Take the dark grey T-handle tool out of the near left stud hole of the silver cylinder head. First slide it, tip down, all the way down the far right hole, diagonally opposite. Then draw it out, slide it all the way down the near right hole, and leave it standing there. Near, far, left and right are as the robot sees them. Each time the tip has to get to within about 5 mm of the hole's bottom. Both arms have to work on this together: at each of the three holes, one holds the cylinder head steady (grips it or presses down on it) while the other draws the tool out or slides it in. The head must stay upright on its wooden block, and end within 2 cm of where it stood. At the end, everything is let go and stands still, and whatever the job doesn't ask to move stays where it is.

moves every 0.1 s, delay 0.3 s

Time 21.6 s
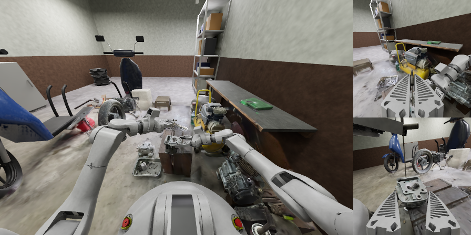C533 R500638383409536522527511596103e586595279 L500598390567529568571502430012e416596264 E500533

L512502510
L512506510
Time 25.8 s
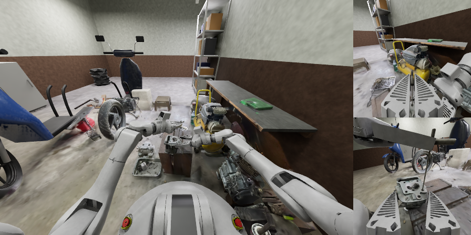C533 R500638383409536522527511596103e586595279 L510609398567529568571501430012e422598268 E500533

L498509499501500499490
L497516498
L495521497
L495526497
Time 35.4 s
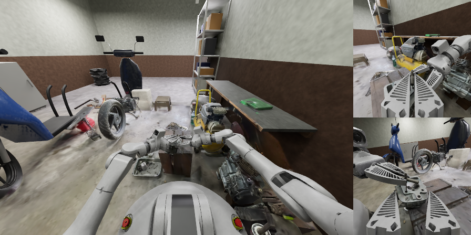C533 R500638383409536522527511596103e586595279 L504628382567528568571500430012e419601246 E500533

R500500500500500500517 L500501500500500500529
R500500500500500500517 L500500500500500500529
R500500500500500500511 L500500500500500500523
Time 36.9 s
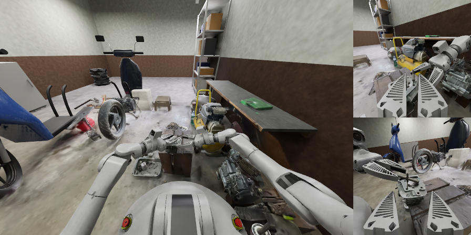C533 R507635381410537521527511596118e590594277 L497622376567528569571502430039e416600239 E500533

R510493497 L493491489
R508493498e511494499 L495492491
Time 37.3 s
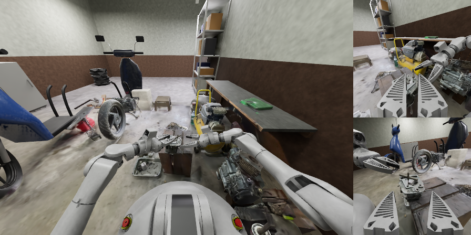C533 R512633379409537521527512595118e594593275 L493618372567528569571502430039e414598235 E500533

R504493503 L498497495
R502494502 L499497496
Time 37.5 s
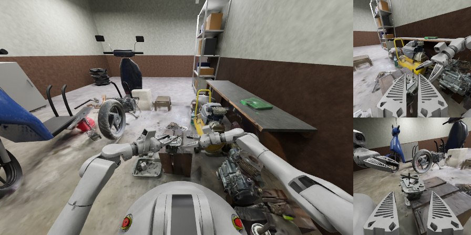C533 R514633378409537521527513595118e596592274 L492617371567528569571502430039e413598234 E500533

R503493502 L499496497
R503493502 L498496497
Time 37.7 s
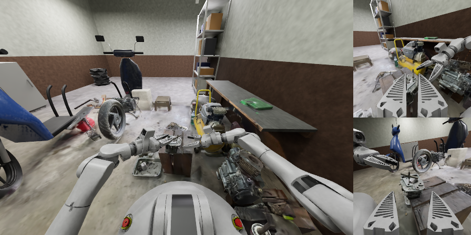C533 R514633378410537521527512595118e597592274 L492616370567528569571502430039e413598233 E500533

R503494501 L498496497
R503494500 L499496496
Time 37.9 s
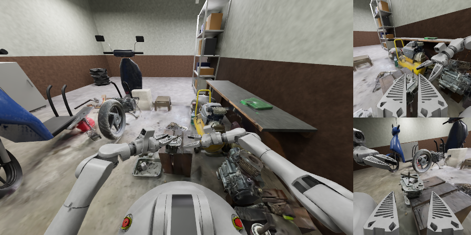C533 R515632378410537521527512595118e597591274 L492616370567528569571502430039e413598233 E500533

R502495500e506496501 L500497497
R500495501e505496501 L500499498
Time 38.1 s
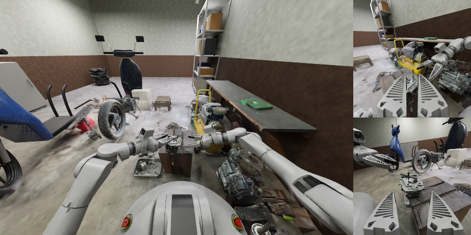C533 R516632378410537521528512595118e598591274 L491614370567528569571502430039e413598233 E500533

R500495503
R499494504
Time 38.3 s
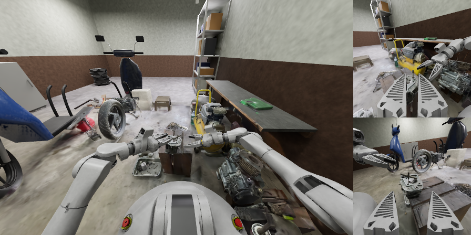C533 R516632378409537521527513595118e598591274 L491614369567528569571502430039e412598233 E500533

R499495503
R499495503
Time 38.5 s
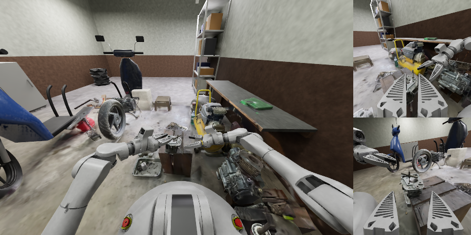C533 R517632378410537521527513595118e599591274 L491614369567528569571501430039e412598233 E500533

R499496502
R500497502
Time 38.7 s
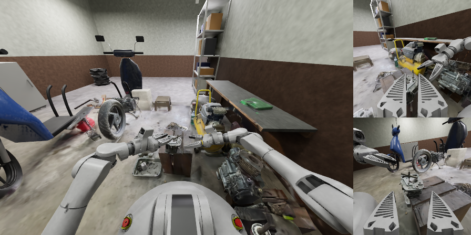C533 R517632378410537521527512595118e599591274 L491614369567528568571501430039e412598233 E500533

R500498501
hold
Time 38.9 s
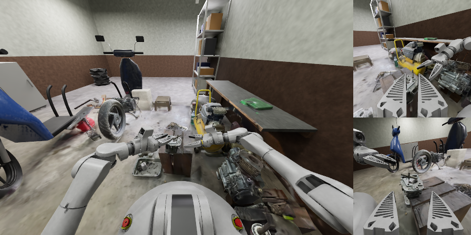C533 R516631378409537521527512595118e599590274 L491614369567528568571501430039e412597233 E500533

hold
hold
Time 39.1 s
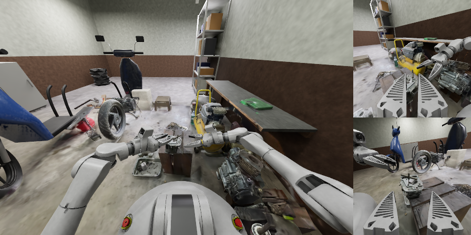C533 R516631378409537522527512595118e599590274 L491614369567528568571501430039e412597233 E500533

hold
hold
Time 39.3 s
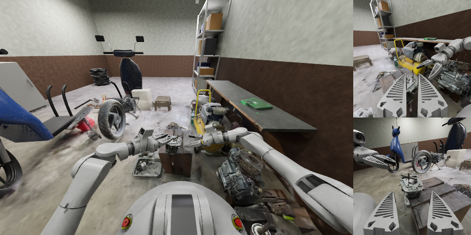C533 R516631378409536522527512595118e599590274 L491614369567528568571501430039e412597233 E500533

hold
hold
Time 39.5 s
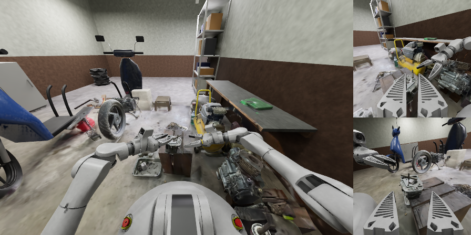C533 R516631378409536522527512595118e599590274 L491614369567528568571501430039e412597233 E500533

hold
hold
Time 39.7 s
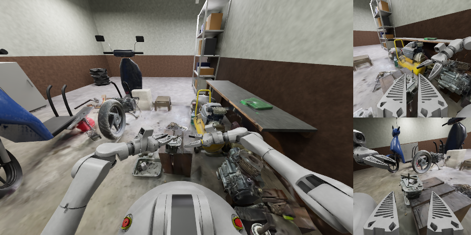C533 R516631378409536522527512595118e599590274 L491614369567528568571501430039e412597233 E500533

hold
hold
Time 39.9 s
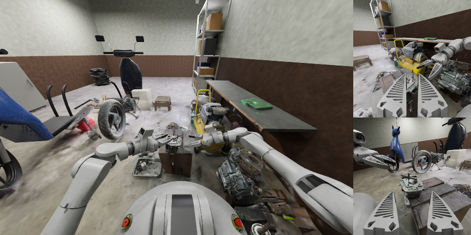C533 R516631378409536522527512595118e599590274 L491614369567528568571501430039e412597233 E500533

hold
hold
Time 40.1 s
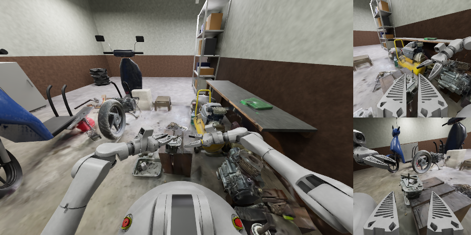C533 R516631378409536522527512595118e599590274 L491614369567528568571501430039e412597233 E500533

done
